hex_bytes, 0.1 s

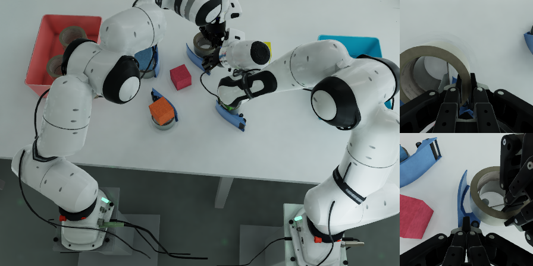R 38 1123 800, -45 76 48, 73 0 69, 0. L 74 1124 857, 5 100 -3, 83 -6 -55, 14. Camera 1195, 1 92 40, 100 -1 0

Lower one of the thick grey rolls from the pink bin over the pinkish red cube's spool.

8027FC801800800800FFF80280384D7ED8087FAFFF
